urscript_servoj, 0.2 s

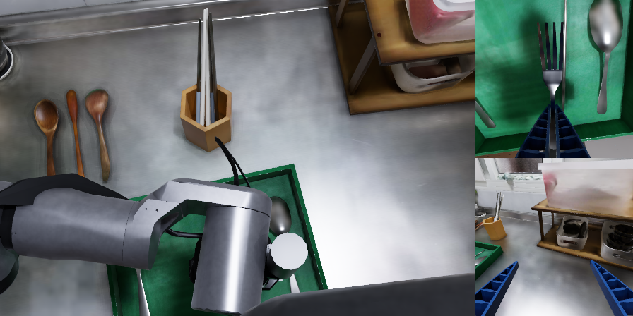R joints 22 -11 -61 -110 73 -81 15, 246 -409 204, 90 37 -25, 38 -93 -1, 101. L joints -70 32 -79 -121 64 87 -9, 202 22 68, 0 0 -100, -8 -100 0, 6. Camera 140 28 841, 31 -4 -95, -12 -99 0
servoj([0.3912, -0.2007, -1.0713, -1.9212, 1.2775, -1.4216, 0.2645]) # right
rq_move(0) # right
servoj([-1.2231, 0.5652, -1.3745, -2.1146, 1.1137, 1.5232, -0.1574]) # left
rq_move(240) # left

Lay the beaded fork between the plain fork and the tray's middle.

servoj([-1.1509, 0.6443, -1.3420, -2.1412, 1.0845, 1.5093, -0.1317]) # left
rq_move(255) # left
